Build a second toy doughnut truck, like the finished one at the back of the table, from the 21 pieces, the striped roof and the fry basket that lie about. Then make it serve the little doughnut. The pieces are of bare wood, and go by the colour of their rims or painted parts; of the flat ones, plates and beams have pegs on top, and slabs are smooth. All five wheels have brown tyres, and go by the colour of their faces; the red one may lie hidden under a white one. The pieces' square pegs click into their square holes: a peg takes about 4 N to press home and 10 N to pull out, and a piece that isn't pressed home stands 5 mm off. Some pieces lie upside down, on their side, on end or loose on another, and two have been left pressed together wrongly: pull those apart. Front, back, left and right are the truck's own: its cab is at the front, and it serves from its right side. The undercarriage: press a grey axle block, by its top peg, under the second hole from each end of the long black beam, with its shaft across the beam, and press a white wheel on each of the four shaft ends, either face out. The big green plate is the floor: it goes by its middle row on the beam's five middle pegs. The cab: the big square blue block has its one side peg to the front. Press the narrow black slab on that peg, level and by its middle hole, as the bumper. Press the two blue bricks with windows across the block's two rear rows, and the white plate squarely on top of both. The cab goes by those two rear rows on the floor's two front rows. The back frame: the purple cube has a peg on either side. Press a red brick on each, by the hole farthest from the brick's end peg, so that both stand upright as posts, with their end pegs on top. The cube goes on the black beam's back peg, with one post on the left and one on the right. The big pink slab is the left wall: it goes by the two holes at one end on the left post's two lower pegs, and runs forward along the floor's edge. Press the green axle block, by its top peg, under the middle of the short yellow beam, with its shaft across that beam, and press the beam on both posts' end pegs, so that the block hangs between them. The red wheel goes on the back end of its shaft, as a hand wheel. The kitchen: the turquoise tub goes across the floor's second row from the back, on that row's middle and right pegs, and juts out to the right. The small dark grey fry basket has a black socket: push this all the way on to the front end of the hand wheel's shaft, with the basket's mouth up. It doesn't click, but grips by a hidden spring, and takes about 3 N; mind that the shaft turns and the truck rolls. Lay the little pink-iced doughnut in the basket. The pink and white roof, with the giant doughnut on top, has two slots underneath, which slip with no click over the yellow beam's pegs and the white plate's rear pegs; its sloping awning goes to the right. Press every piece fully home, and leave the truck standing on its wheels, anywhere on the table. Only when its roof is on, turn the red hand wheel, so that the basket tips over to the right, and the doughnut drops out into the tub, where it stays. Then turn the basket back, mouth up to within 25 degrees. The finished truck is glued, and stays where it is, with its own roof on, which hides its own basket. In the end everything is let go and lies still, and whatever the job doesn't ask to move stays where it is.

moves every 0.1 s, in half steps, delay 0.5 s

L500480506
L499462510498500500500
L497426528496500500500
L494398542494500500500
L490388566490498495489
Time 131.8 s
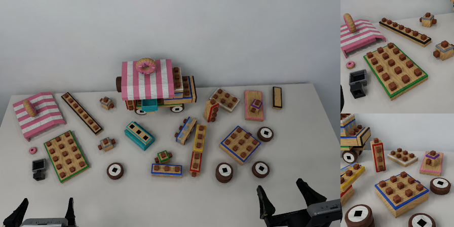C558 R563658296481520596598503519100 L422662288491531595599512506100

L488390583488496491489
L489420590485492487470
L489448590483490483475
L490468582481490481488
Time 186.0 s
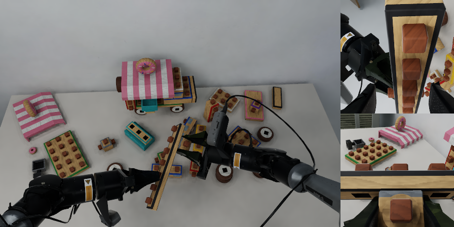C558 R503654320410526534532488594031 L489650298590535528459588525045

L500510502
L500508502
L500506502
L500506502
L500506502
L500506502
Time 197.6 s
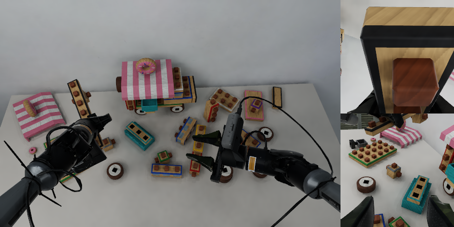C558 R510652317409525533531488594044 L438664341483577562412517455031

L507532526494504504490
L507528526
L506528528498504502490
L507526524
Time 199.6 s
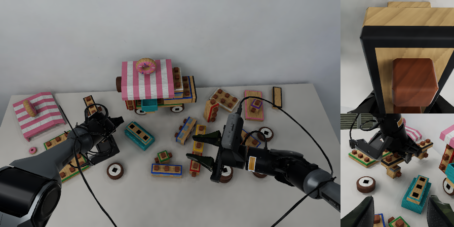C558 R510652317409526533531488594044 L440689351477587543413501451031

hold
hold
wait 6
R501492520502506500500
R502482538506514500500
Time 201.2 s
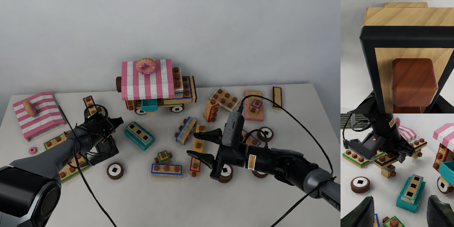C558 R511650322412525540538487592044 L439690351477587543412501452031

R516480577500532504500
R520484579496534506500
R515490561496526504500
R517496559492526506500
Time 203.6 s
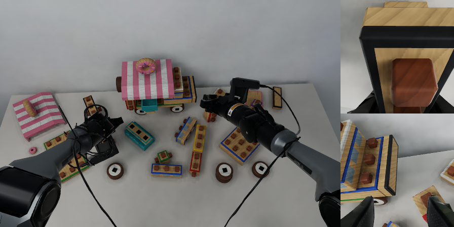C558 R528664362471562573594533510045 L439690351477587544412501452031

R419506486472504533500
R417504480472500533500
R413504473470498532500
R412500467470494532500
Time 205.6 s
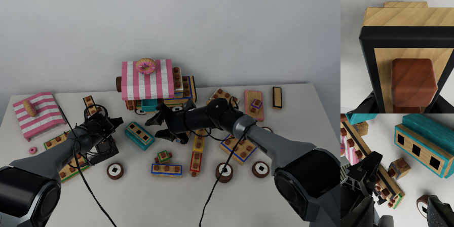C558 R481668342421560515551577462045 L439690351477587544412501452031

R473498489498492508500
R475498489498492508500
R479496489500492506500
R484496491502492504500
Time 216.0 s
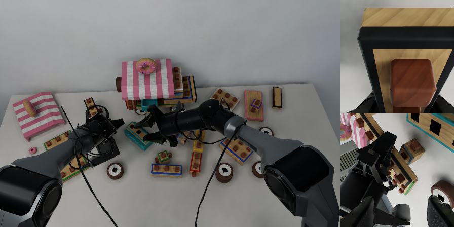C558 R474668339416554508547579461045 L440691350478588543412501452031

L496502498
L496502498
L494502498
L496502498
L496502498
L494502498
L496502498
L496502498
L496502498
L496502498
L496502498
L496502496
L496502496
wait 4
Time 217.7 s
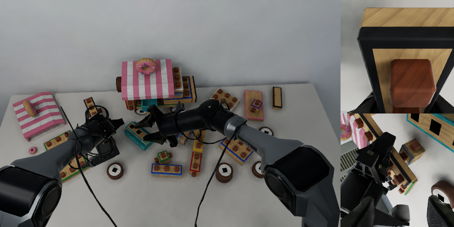C558 R474668339416554508547579461045 L440691350477588543412500452031

hold
hold
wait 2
L502500504
L502500504
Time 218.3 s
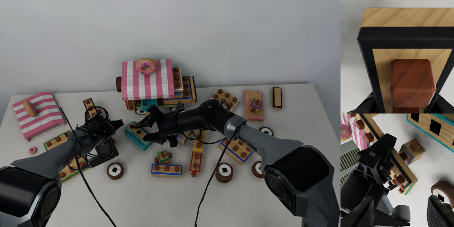C558 R474668339416554508547579461045 L439691350477587542412500452031

hold
L502500504
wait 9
L500504498
L498506498
L498506498
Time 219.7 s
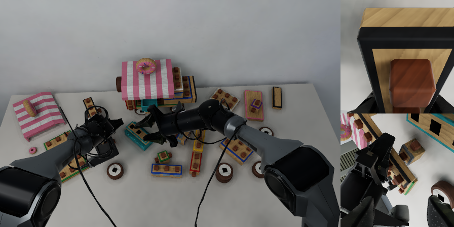C558 R474668339416554508547579461045 L439691350477587543412501452031

L498508498498500502490
L498508498
L498510496
L498508498498500502490
L498506498
L498508496
L498510496496500502490
L498512496
L500500500500500500490
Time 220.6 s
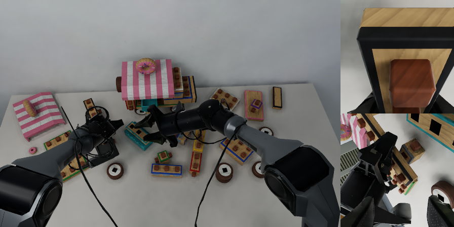C558 R474668339416554508547579461045 L439692350477588542412500452031

L500500500
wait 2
L500496498
L500490498
L500490498
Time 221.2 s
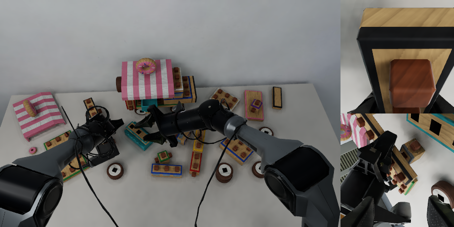C558 R474668339416554508547579461045 L439692351477587543412500452031

L500492496
L500494496
L500496494
L500496494
L500496494
L500496494
L500496494
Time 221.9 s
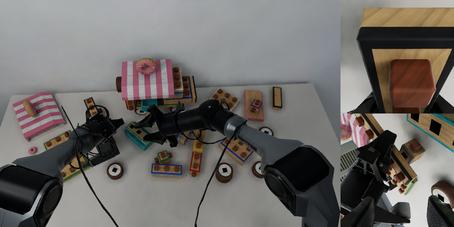C558 R474668339416554508547579461045 L440691351477588543412501452031

L500494494
L498496494
L498496496
L498498496
L498498494
L498498494
L498498496
L498498496
L498498496
L498498494
L498498494
L498498496
L498498496
L498498496
L498498496
L498498496
L498500496
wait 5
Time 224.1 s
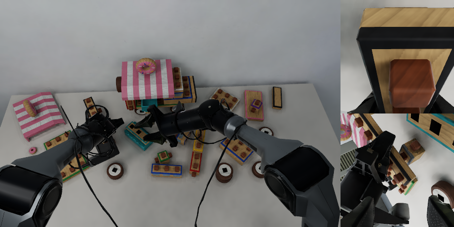C558 R474668339416554508547579461045 L439691351477587543412501452031

hold
hold
hold
L500500498
L500500496
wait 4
L502500502
L502502504
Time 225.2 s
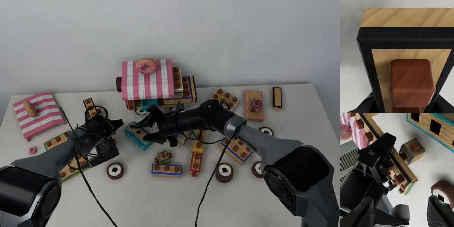C558 R474668339416554508547579461045 L439691350477588542412500452031

L502502504
L502500504
L502500504
L502500504
L502500504
L502500504
L502500504
L502500504
L502500502
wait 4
L502504502
L502506500
L500506500
L500508500498500500490
L500512498
L498512498
L500512498496500500490
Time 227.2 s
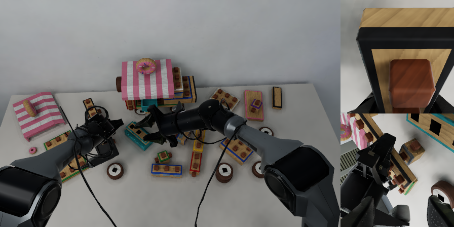C558 R474668339416554508547579461045 L439691350477587542412500452031

L500512498
L498512496
L500512496
L500512496
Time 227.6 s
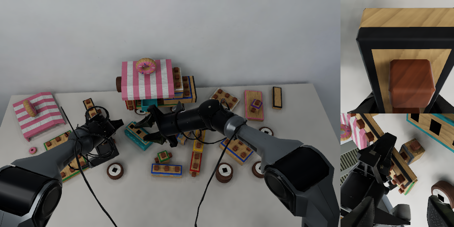C558 R474668339416554508547579461045 L439692350476588542412500452031

L498514494496498502490
L498512494
L498510496
L498508498
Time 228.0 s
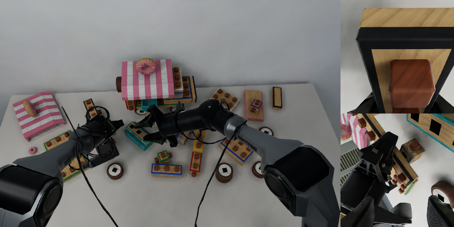C558 R474668339416554508547579461045 L439692350476588541412499452031

L498506498
L498506498
L498506498
L498506498
L498506498
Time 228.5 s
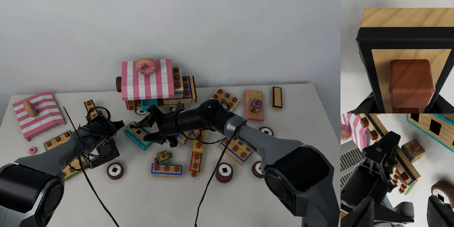C558 R474668339416554508547579461045 L439693350476588541412499452031

L498506498
L498504498
L498504498
L500500500
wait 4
L498510492500500498490
L499518488
L497526484498500498490
L493532478494500500490
L492538472490500501490
L488546463486498501490
L486552459484496503490
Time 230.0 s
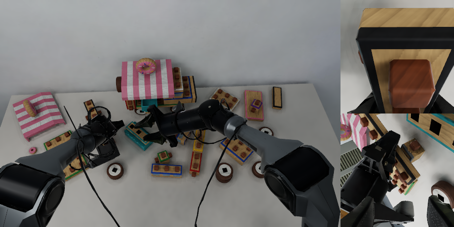C558 R474668339416554508547579461045 L439693350476588541413499451031

L486558455482496503490
L486556455484498503490
L486554457484498503490
L491532476490498501490
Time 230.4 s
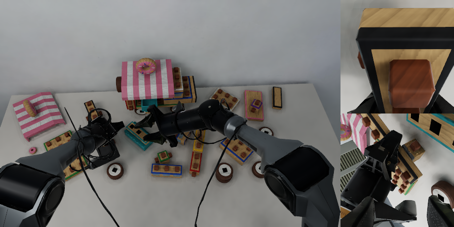C558 R474668339416554508547579461045 L439694350476588542412499452031

L498514492496500500490
L500506498500500498490
L500498502502500498490
hold
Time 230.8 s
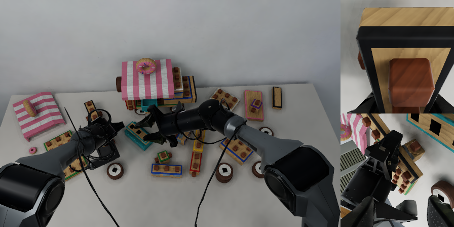C558 R474668339416554508547579461045 L439694350476588542412500452031

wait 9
R510480505504500500500 L500492498
R520462507508502502500 L500480498
R538428508518502503500 L502452502504500500490
R555400511524502503500 L502424506510502499490
R572388508528500499500 L505392516524504495490
R578388502530500498500 L511372525536506492490
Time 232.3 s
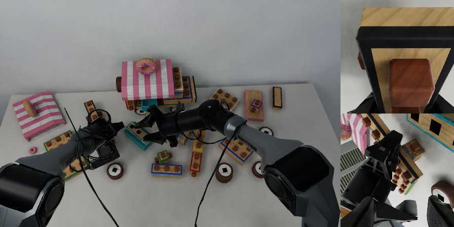C558 R474668339416554508547579461045 L439694350477588542412500452031

R583392492530502496500 L521376527543510488490
R585398487530502496500 L529388528545514486490
R587402479530504494500 L539400522545518482490
R589404475530504492500 L545404514545520480490
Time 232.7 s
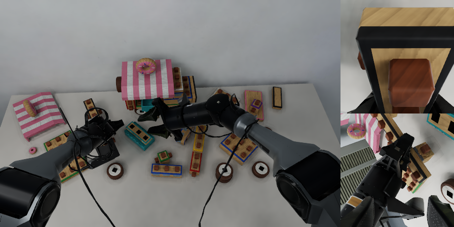C558 R482651341415551516546585473045 L440685350480585548412506452031

R588412471531504490500 L548404497543522478490
R586418467531506490500 L553402481541526478490
R574436468525506489500 L567410484535530476490
R564450469521506491500 L581422492531534476490
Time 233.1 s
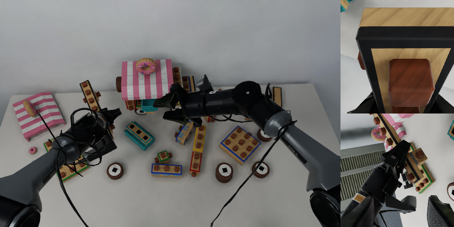C558 R493635340416549524547587486045 L443671354488575565411521459031

R541474480512504493500 L562444499521526483490
R531486486508504494500 L564448497519526483490
R527488489506504496500 L570444496519528481490
R521492491504504496500 L558450497517524483490
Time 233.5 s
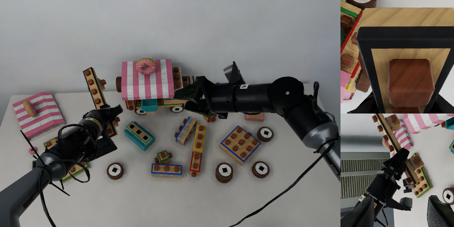C558 R507618334419547535551586502045 L452657352508559580411541479031

R514510493502500492500 L563444489519526481490
R508528494499498488500 L569438484521530479490
R506528494497498488500 L555446487519524483490
R506540494495496484511 L552446467515524483490
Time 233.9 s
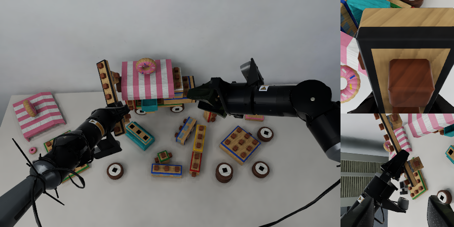C558 R511615331421547538553584506045 L461652351523553582414550493031

R506552492491494477511 L547448446511526485490
R504558492491492476505 L545450436509526484490
R506562492489492473508 L548456428507530484490
R510560495491492474508 L548462422505530484490
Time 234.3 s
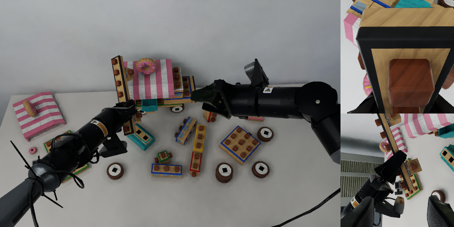C558 R513616330423551538557582508045 L471647349540544581420559508031

R512558495491494474500 L548464418503530484490
R514560495492494472508 L547472416501532484490
R516562495492494472508 L545480416497532486490
R518560495492494472500 L542486418497532486490
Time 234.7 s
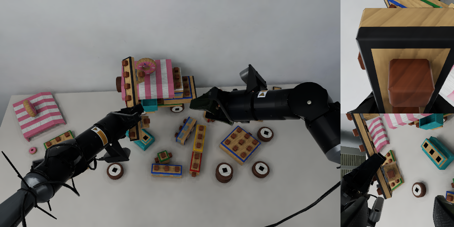C558 R513626328429563532568573508060 L478642339555537575427566521031

R522564495492494470500 L536494418493530488490
R524570493490496469500 L534500418491530487490
R522564493492496472500 L530502425491526489490
R528572492490496469500 L526506431492524492490
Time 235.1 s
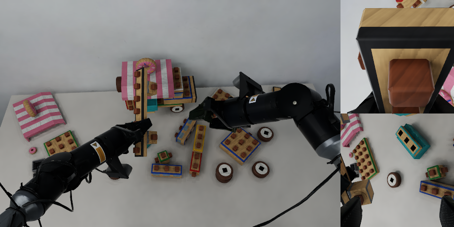C558 R515634327437573526577563508069 L484641327568534565436571529031

R533584488488496467500 L521506437492520494490
R531576488490498471500 L517502451494516494490
R533578484488496471500 L512498461494512494490
R535580484490496469500 L510494468496510494490
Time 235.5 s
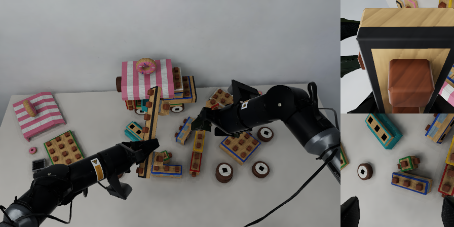C558 R518644326449584521586550509069 L489643314579534551445577533031

R535574484490496471500 L509492476498508496490
R539576482490496469500 L507488486502506496490
R543578482492494468500 L506486492
R537568484494494472500 L504484496
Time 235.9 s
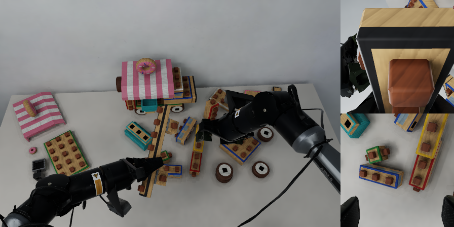C558 R523657324464592514593535510069 L491647304584535541451581532031

R537562484493494474500 L504484498
R533552488495496478500 L504484500
R529548490497496480500 L504484500
R522540493499496484500 L504484500
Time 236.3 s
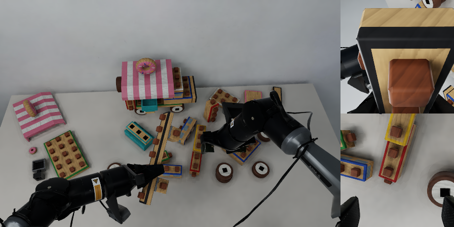C558 R529668320480598506597519513069 L492648302585535538452582532031

R518534495501498488500 L504484500
R514530497500498492500 L504484500
R510528499500500494500 L504482500
R508526498500500494500 L504484500
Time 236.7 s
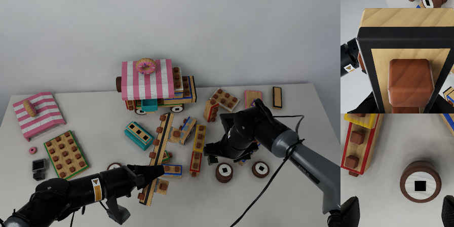C558 R534676317492600502598507517069 L492648302585535538452582532031

R508524498 L504486502
R506524500 L504488502
R504524500 L502488502
R502522502 L502488504
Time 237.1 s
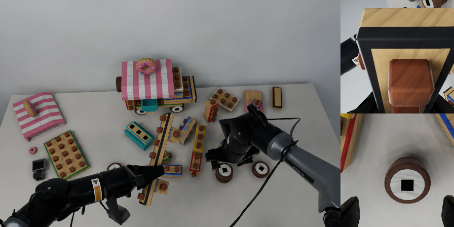C558 R536679317497600501598503518069 L492647301586535538452581533031

R502516502 L502488504
R502512502 L502490504
R502510502 L502490504
R502510502 L502490504
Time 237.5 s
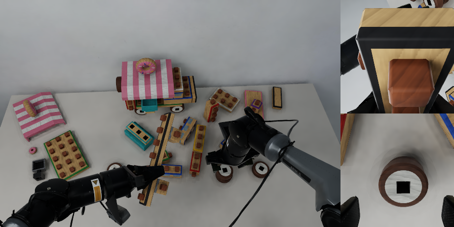C558 R537682316498600501598502519069 L492647301586535538452581533031

R502508500 L502490504
R502508500 L502490504
R502508500 L502490504
R502508500 L502490504
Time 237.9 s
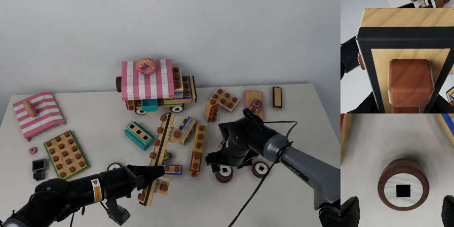C558 R537683316498600501598502519069 L492647301586534538453581533031

R502508500 L502492504
R502506502 L502492502
R502504502 L502494502
hold
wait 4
